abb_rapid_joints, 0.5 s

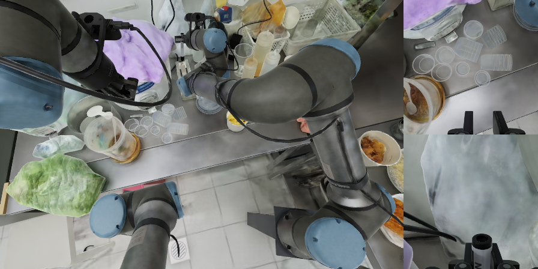R joints -48 -142 -74 6 90 22, 786 214 158, 66 57 -49, 46 -82 -33, 17. L joints -70 -54 -111 -97 88 21, 300 258 368, 17 0 -99, -2 -100 0, 21. Camera 51 2 753, 38 10 -92, 10 -99 -7
T_ROB_R: MoveAbsJ [-48.5,-141.7,-74.2,5.7,90.5,22.4], vmax, fine, tool0;
T_ROB_R: g_MoveTo 16.6;
T_ROB_L: MoveAbsJ [-70.1,-54.0,-110.5,-97.3,87.8,20.7], vmax, fine, tool0;
T_ROB_L: g_MoveTo 21.3;

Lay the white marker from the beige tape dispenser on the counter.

T_ROB_R: MoveAbsJ [-48.6,-136.5,-75.7,3.8,88.2,19.3], vmax, fine, tool0;
T_ROB_R: g_MoveTo 0.3;
T_ROB_L: g_MoveTo 20.7;
